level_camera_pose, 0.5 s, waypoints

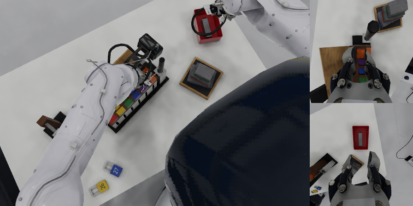R 205 816 454, -6 94 34, 99 1 16, 42. L -29 865 270, 35 85 40, 73 2 -68, 22. Camera 1023, 0 98 19, 100 0 0
R551704363494594534599501516042 L493716317535585540573502432022

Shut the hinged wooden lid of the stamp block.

L492721317535585540573502432038
